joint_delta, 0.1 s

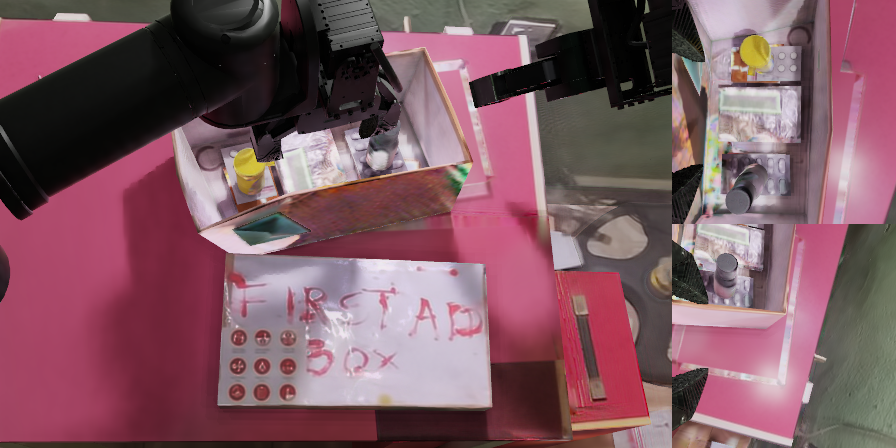R joints -79 -41 52 -69 -95 85 -16, 583 -218 161, 31 32 -90, 38 -90 -19, 61. L joints -87 11 -85 -67 169 17 90, 513 -24 129, 3 1 -100, 31 -95 0, 88. Camera 150 6 859, 36 -6 -93, 1 -100 7

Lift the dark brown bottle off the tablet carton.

R500500501500499500500499 L498498496495484505488494
